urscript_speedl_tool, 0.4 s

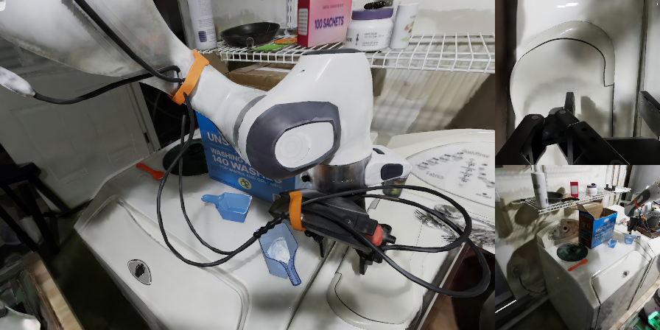R 138 398 256, 13 98 -15, -76 20 62, 61. Camera 442, -5 57 82, 100 9 0

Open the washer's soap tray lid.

speedl(in_tool([0.001, -0.001, -0.001, 0.00, -0.01, 0.02]), a=5)
rq_move(69)
